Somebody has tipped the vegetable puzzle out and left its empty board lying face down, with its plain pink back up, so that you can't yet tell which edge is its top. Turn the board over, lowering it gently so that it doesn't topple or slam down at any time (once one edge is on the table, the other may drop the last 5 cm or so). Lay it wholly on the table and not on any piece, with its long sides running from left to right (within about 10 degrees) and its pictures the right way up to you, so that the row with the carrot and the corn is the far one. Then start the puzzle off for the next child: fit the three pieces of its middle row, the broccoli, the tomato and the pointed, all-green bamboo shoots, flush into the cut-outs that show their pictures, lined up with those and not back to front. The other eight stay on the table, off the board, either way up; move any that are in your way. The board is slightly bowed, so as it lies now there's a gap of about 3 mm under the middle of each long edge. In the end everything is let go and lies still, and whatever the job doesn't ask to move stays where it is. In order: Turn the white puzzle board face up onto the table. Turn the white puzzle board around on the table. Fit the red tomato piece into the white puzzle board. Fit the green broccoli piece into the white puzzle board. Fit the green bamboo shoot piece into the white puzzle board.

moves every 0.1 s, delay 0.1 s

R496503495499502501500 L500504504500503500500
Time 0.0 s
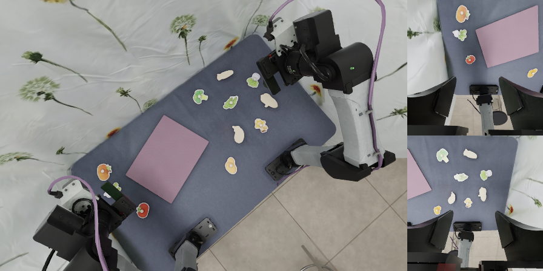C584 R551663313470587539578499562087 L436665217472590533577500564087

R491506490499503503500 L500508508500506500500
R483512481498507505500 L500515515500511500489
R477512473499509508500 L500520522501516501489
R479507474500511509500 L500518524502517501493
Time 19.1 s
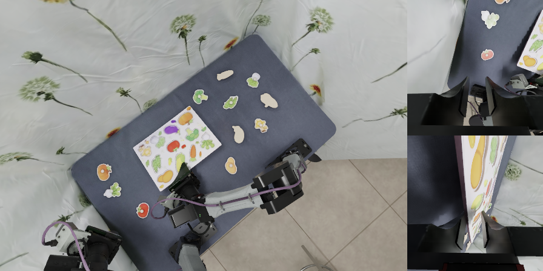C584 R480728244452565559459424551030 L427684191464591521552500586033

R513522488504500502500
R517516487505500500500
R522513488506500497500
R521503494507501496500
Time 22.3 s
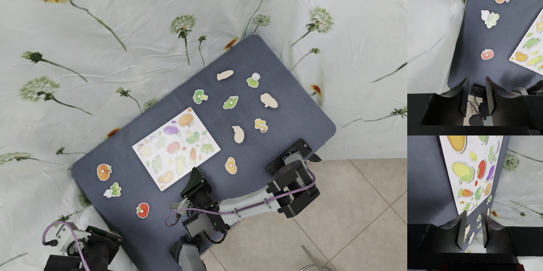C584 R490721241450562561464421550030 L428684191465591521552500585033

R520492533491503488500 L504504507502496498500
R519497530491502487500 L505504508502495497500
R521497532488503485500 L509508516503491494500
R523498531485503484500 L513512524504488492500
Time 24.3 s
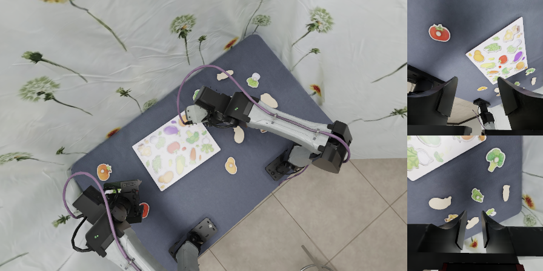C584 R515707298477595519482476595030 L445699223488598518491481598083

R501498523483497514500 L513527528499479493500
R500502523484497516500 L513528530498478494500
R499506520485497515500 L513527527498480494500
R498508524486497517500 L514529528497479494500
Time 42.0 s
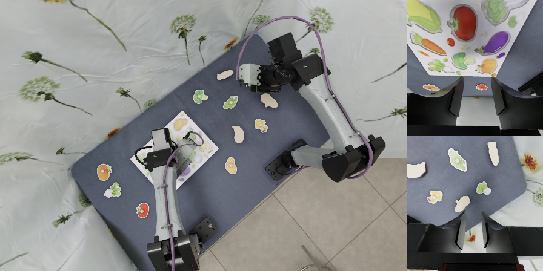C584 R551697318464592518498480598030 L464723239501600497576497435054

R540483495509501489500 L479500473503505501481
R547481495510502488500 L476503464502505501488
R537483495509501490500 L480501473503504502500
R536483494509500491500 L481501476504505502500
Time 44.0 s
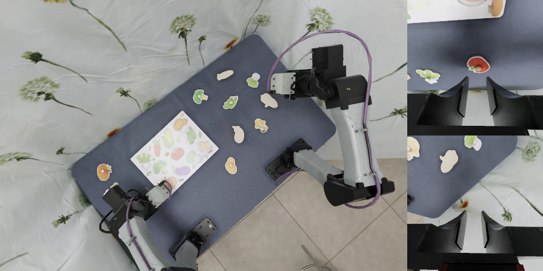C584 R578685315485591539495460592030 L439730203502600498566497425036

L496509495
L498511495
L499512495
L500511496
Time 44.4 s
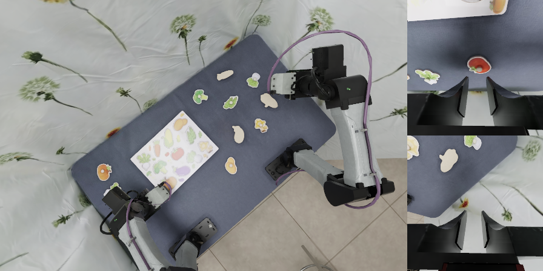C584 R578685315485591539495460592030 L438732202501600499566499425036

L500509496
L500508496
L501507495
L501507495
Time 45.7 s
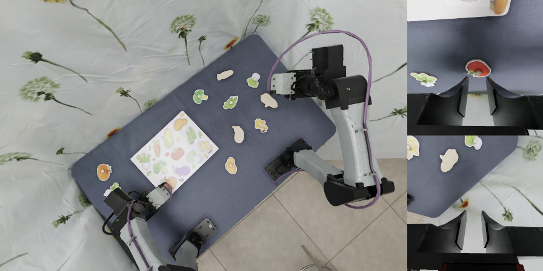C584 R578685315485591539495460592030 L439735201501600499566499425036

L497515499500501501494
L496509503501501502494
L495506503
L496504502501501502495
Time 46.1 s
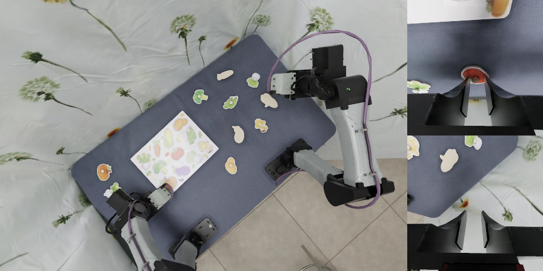C584 R578685315485591539495460592030 L439739200501600499567498425029

L497503502
L498503501
L498503501
L498503501
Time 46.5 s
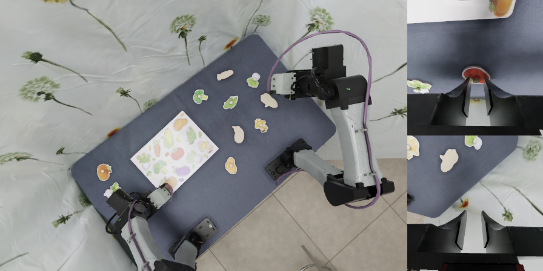C584 R578685315485591539495460592030 L438740200501600499567499425025

L499503500
L500503500500501500492
L500503500500501500492
L500503500500501500485
L500503500500500500488
L501503501500500500490
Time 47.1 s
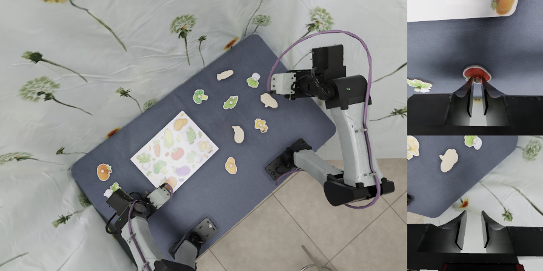C584 R578685315485591539495460592030 L438740200499600499566500425014

L501503501500500500491
L501503500500500499495
L501503500500500499495
L501500500500500499495
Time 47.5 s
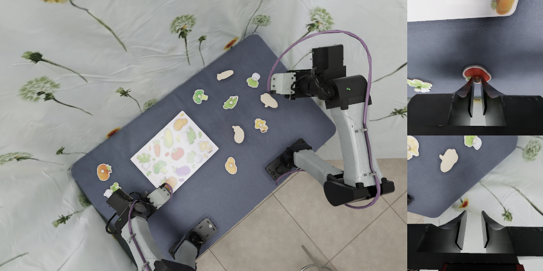C584 R578685315485591539495460592030 L438740200499600499566500425013

L501498501
L502486502
L503475504500501500490
L509465514499505500490
L514455524498508500490
L521459534497511500490
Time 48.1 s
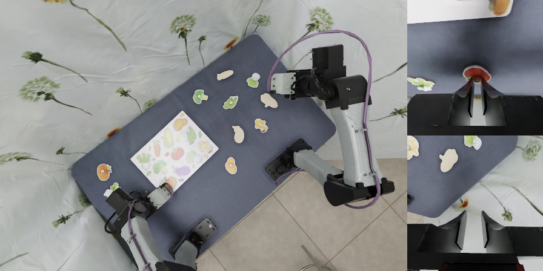C584 R578685315485591539495460592030 L439736202500600499564500423013

L526468533495510500490
L528477528494508499490
L527482527493507500490
L524484528492507501490
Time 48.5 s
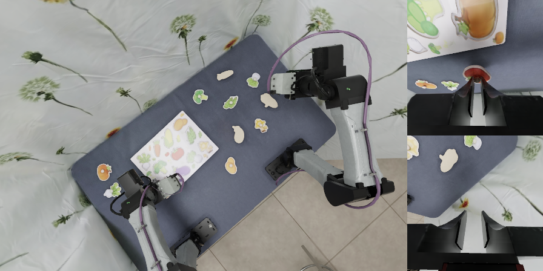C584 R578685315485591539495460592030 L446729216499600499551500414013

L524485529492508502490
L523486530493508503490
L522487530493509503490
L521488530493509503490
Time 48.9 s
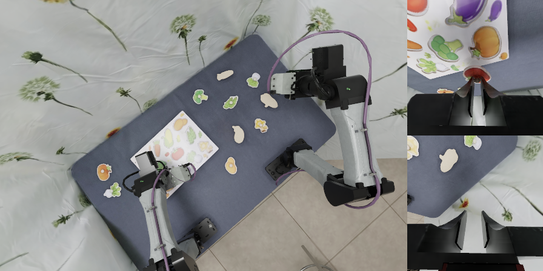C584 R578685315485591539495460592030 L454729228498600495539496408013

L521489531494509504490
L522490531494509505490
L522491530494510505490
L521493530494510505490
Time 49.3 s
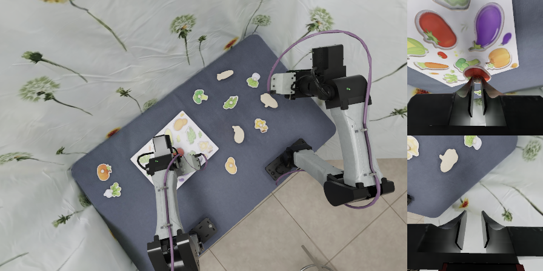C584 R578685315485591539495460592030 L461729240495600492526494404013

L519493527494509505490
L516493523495508505490
L511491513495505504490
L508493509496503504490
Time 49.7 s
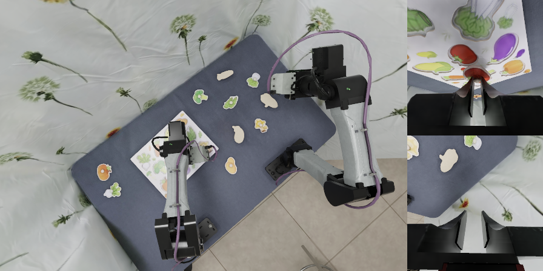C584 R578685315485591539495460592030 L468731251491599491515492401013

L507495506495503504490
L508497507496503504490
L507496505496502504490
L505495503497501503490
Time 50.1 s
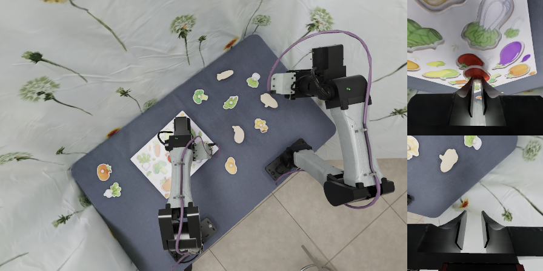C584 R578685315485591539495460592030 L470734254490599489511490401013

L503495503498500503490
L503496503499500503490
L503497504499500503490
L503497504500499503490
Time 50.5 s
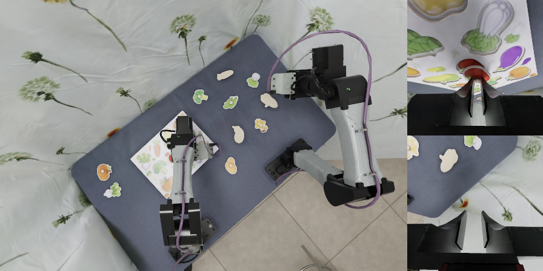C584 R578685315485591539495460592030 L471735254490599487510488401013

L503498505500499503490
L502496505500499503490
L502495504
L502493504
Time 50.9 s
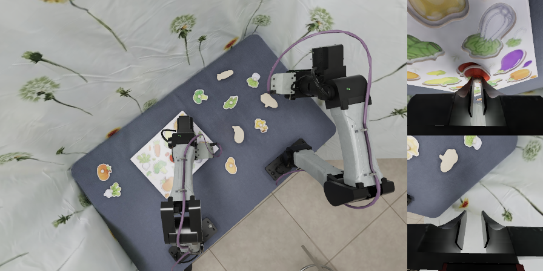C584 R578685315485591539495460592030 L471737254489599487510488401013

L502492505501500503490
L502492504501500503490
L502492504
L501492504
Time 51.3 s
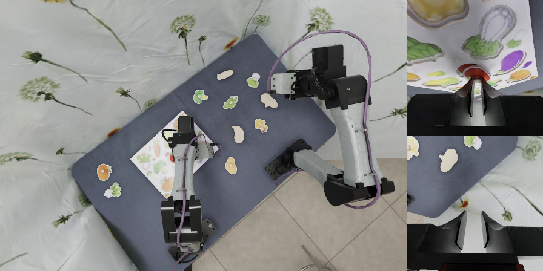C584 R578685315485591539495460592030 L472737254489598487510488401013

L500493503
L499495500
L500498496
L500499495
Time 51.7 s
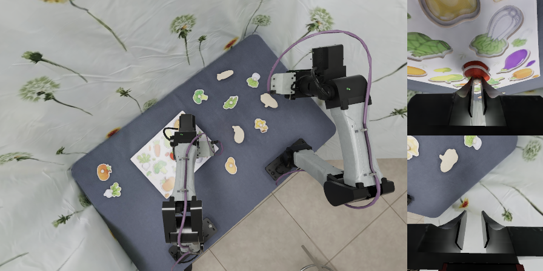C584 R578685315485591539495460592030 L472735257487599489511490401013

L500499495
L500499496
L501499498
hold
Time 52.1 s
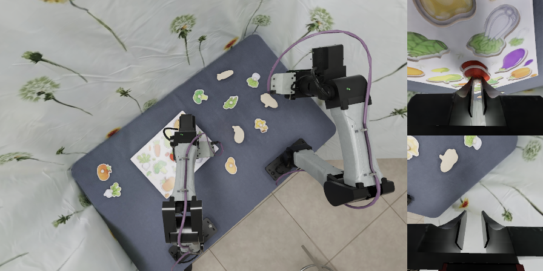C584 R578685315485591539495460592030 L472735256487598488511489401013

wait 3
L501502502
L501503503499500500490
L501503503
L500504502
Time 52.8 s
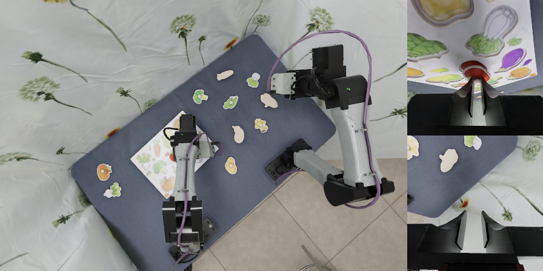C584 R578685315485591539495460592030 L472735256487598487511489401013

L500506499
L500508498
L500509498497500500490
L500510499
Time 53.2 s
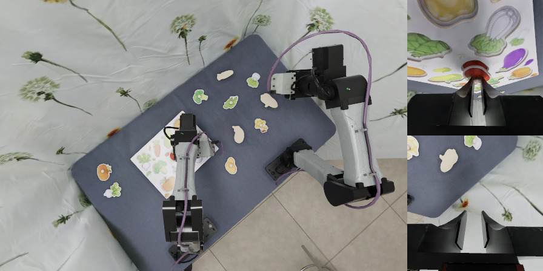C584 R578685315485591539495460592030 L472735256487598487511489401013

L500509499
L500506500
L500504500
L500503501
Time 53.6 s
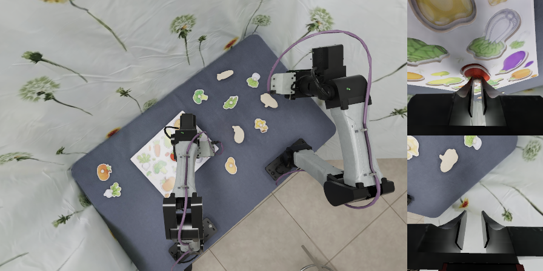C584 R578685315485591539495460592030 L472737256487598485511487401013

L500503501
L500503501
L500503500
hold
hold
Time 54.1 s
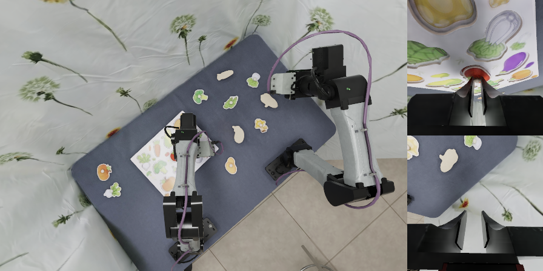C584 R578685315485591539495460592030 L472737256487598485511486402013

hold
L500501501
L501501502
L504501504501499500490
L506501506
L505501505
L504501503
L502501501
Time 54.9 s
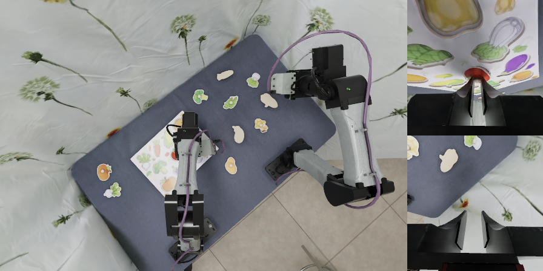C584 R578685315485591539495460592030 L473737257486598485511487401013

L502501500
L502501501
L502501500
L502501500
L502501501
hold
L501501501500500499514
L501501501500500499513
L501501501501500499511
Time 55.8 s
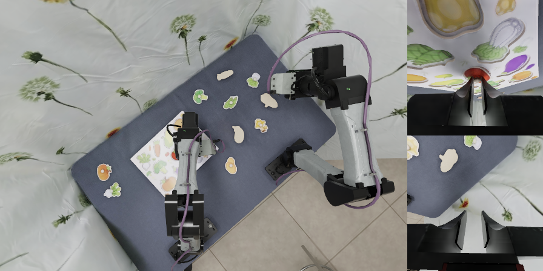C584 R578685315485591539495460592030 L473737257486598485512487402019

hold
hold
hold
L499494500501500500505
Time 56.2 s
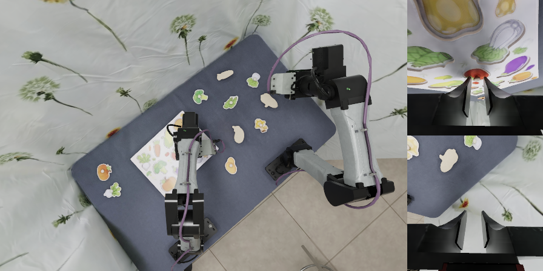C584 R578685315485591539495460592030 L473738257486598485512486402025

L498490500501500500505
L498485499501500500508
L497479499501500500505
L498469498501500500511
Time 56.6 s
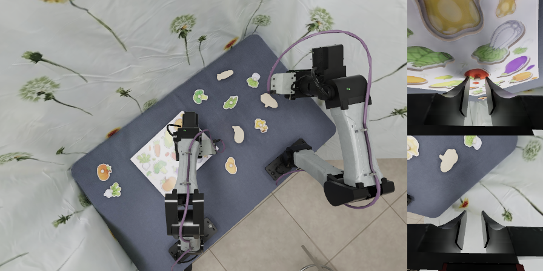C584 R578685315485591539495460592030 L473738257486598485512487402032

L498461496500500500508
L498455495500500500513
L498453493500500500509
L498464491499500500506
